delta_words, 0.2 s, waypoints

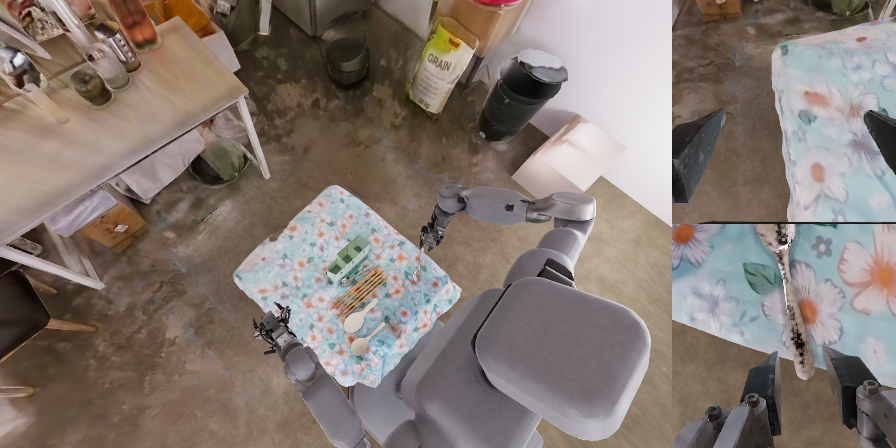R 367 1339 460, -12 94 -31, -94 -1 35, 31. L -255 1241 194, -54 59 60, 77 4 64, 88. Camera 1392, 0 92 39, 100 0 0

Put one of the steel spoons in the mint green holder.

R left 5 down 2 near 1 tipaway 1 ccw 6 tipright 1 close 1
